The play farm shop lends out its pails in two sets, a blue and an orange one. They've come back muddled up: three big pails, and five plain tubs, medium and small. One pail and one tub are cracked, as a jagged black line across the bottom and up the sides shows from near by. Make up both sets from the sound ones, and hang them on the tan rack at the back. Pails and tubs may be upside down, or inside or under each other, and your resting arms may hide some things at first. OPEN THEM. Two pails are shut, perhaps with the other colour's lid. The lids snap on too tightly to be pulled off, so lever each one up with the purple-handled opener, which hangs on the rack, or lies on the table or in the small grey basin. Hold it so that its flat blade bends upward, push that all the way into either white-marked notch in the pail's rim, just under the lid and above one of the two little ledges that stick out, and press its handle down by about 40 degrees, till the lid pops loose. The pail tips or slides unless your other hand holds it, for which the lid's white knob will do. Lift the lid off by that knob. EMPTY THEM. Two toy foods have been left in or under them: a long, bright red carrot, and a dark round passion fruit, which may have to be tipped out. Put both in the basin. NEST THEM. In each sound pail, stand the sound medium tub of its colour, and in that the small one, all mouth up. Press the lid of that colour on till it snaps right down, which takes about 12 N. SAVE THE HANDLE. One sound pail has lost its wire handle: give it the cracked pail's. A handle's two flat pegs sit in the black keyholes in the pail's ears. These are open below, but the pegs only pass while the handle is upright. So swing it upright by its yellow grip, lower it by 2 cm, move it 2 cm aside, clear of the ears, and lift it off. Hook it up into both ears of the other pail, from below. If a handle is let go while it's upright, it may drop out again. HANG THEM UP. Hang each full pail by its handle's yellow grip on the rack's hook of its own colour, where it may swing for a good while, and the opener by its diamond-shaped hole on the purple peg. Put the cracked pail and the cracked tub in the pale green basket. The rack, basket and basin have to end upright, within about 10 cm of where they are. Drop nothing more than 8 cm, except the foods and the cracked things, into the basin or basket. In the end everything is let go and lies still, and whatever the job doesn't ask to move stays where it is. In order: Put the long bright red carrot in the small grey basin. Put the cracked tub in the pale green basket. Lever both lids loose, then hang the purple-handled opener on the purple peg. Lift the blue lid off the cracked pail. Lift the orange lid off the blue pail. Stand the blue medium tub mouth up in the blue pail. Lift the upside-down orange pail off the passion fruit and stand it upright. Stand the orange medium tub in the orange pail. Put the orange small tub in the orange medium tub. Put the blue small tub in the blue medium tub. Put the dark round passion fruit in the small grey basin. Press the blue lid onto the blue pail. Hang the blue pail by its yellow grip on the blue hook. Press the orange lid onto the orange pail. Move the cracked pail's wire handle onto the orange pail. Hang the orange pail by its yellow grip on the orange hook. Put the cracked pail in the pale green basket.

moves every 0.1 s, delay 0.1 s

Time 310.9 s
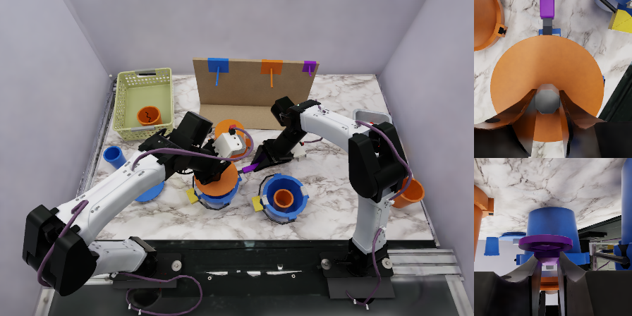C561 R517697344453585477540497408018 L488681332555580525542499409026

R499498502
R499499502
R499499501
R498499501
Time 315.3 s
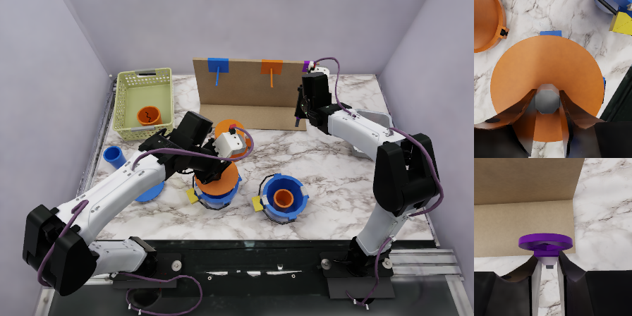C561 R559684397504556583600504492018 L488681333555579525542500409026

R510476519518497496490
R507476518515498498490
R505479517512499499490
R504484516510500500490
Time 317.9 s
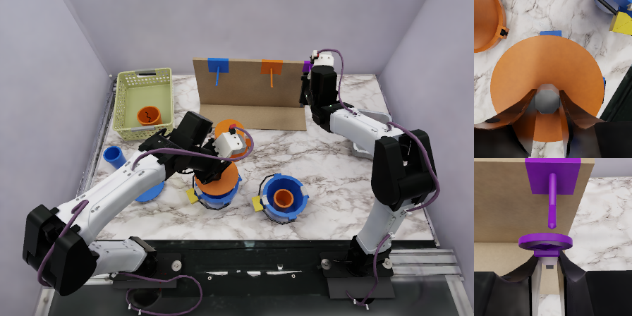C561 R562675411503537593600501496018 L488681333555579525542500409026

R504515509493500499490
R503512509496500499490
R502508509
R501507504
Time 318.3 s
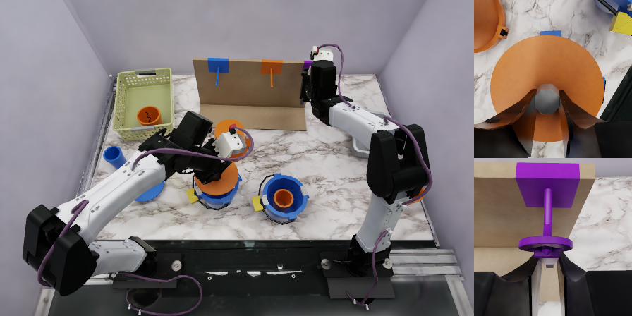C561 R563677414503541591600500496018 L488681333555579525542500409026

R501508504
R501508505
R501508505
R501510504
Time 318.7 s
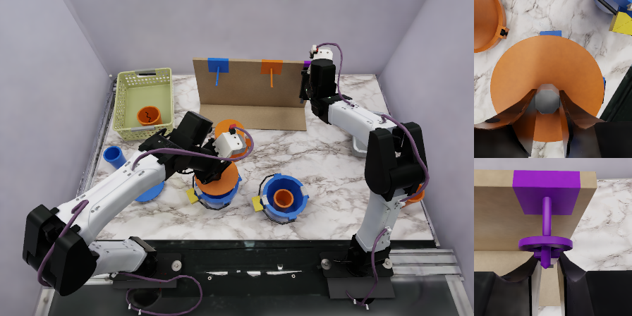C561 R563678416504541591600500496018 L488681333555579525542500409026

R501511502
R501511500
R501510500
R501507500
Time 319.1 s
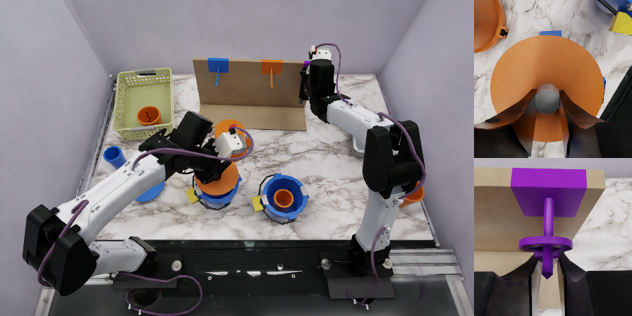C561 R563680417503542591600500497018 L488681333555579525542500409026

R501505500
R502505500499501500535
R502505500499501500535
R501505500499501500532
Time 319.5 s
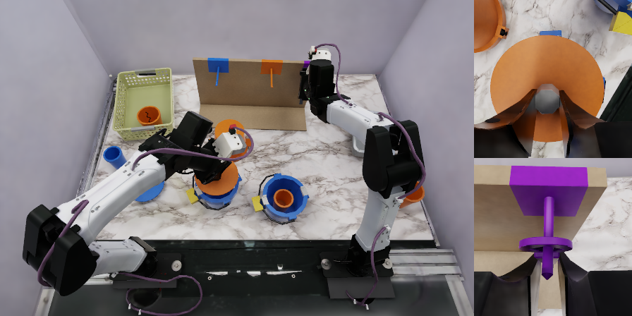C561 R563680417503542591600500497049 L488681333555579525542500409026

R501505500
R501505499
R502503499
R502501499
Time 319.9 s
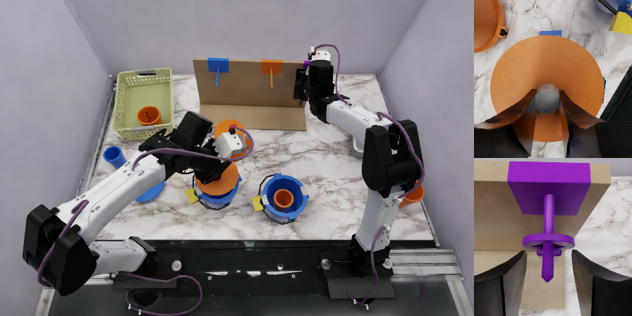C561 R563681417503542591600500497052 L488681333555579525542500409026

R502501499
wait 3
R500501493 L509497508
R500501487 L518494516
R500501480 L529491525500500501490
R499500473 L538482532
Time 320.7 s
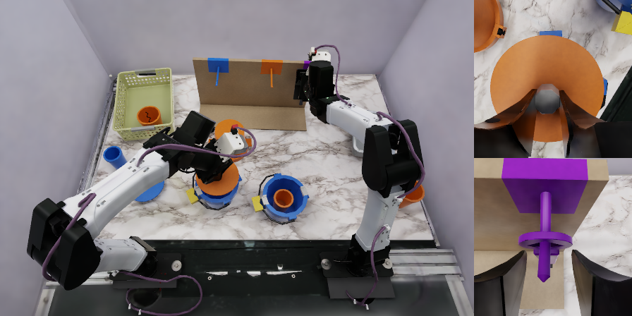C561 R564684415504544590600499496052 L491684335554582522541497409026

R497490471 L541477534503499499490
R505479474504502501500 L540480534503498499490
R513474476506504502500 L538484533503497500490
R519477477505505502500 L537487531502497501490
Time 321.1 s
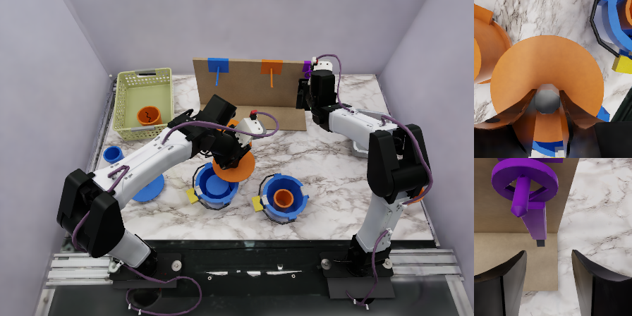C561 R566684408506545589600498494052 L504680345555581521540497408026

R530480479504507502500 L537490529502497501490
R540483482503510501500 L537491529502497501490
R547484484502511501500 L537493528503498501490
R535487486502509501500 L527492520503498501490
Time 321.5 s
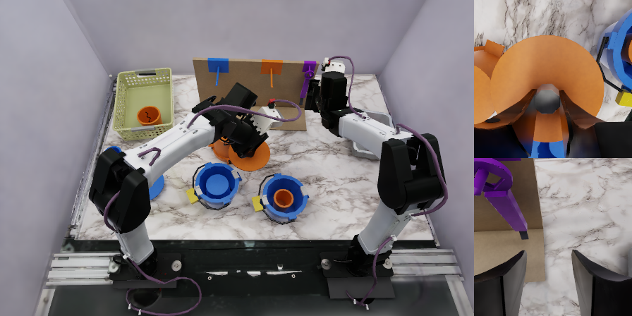C561 R576681404513544589599498486052 L516681353555581521540497408026

R533488485501508501500 L527496519503498501490
R533490483500508501500 L528498519502497501490
R540491480500509501500 L535501524503497501490
R534492482500508501500 L528500519503497501490
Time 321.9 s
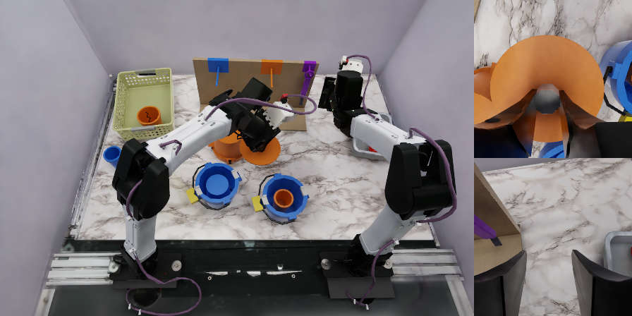C561 R587677402521542588597499477052 L525683359554581521540497408026

R534493481499508501500 L524507515502498501490
R533493481499507501500 L523511513502498501490
R539494479498509501500 L528514517503498500490
R531496481498507501500 L524510514504498500490
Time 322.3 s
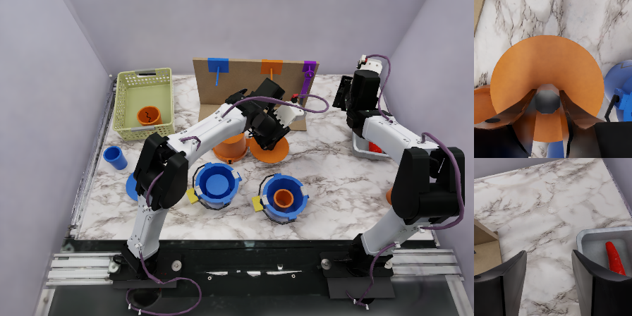C561 R600675399530541586595499468052 L531689362553583519540496409026

R523496483498505501500 L522516511504498499490
R515498485498503501500 L520517510505498498490
R512499486498503501500 L520516512507497497490
R509499487 L516522509506497498490
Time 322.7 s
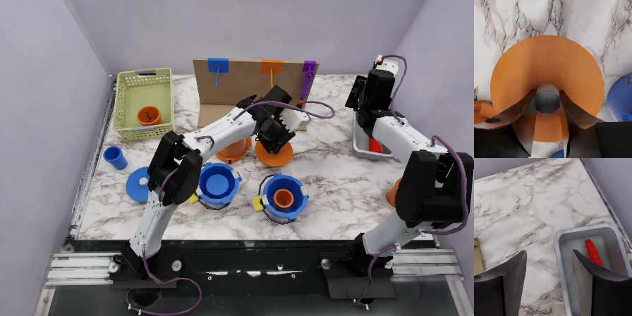C561 R608674396535542584592499462052 L536697363552583519540495408026

R503499489 L511526504505498499490
R498499490 L509522504504498499490
R497499491 L508517506504498499490
R497499491 L509511507505498498490
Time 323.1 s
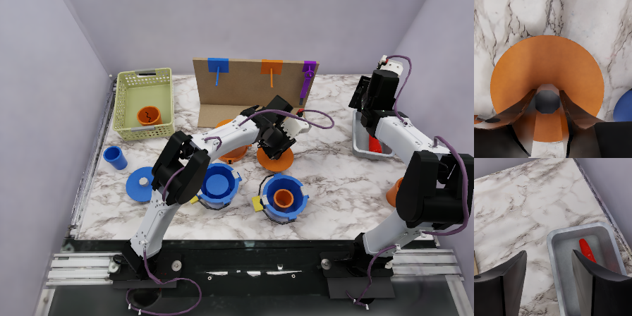C561 R609674396536542583592499461052 L537706362552584518540495409026

R497499491 L507507507505498498490
R497499492 L506506505505498499490
R497500495 L506506506504498499490
R498502498 L506506506504498499490
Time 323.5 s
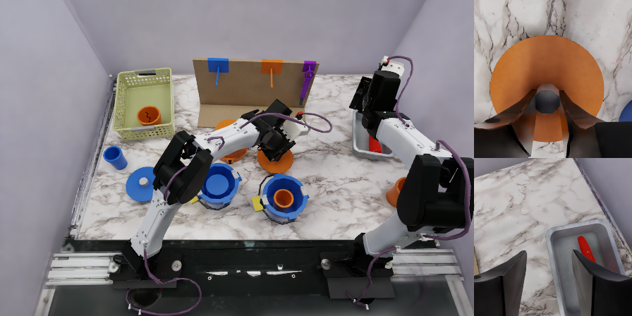C561 R609672394536542583592499461052 L538708362553583520541496409026

R498504500 L505507505504498500490
R498504500 L504508504503498500490
R498503501 L504507504503498500490
R498502501 L505505504503498500490
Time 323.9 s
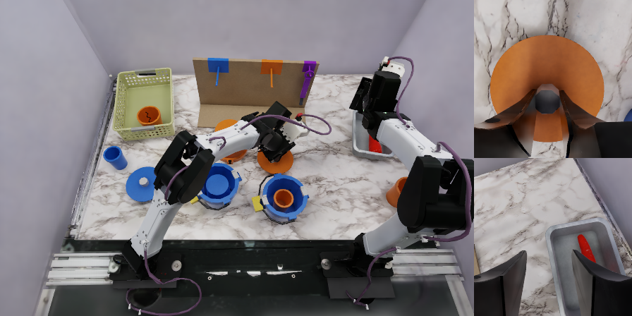C561 R609673393536542583592499461052 L538711363553583520541496409026

R498501501 L505502504504498500490
R499501501 L504502504503498500490
L504501503503499500490
L503501503503499500490
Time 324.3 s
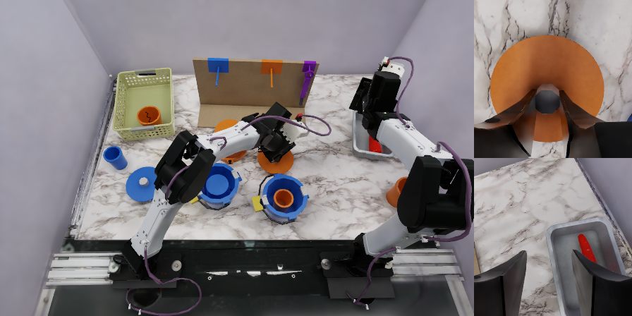C561 R608673393535543583592500461052 L538711363553582520541496409026

L503501503503499501490
L503501502
L502501502
hold
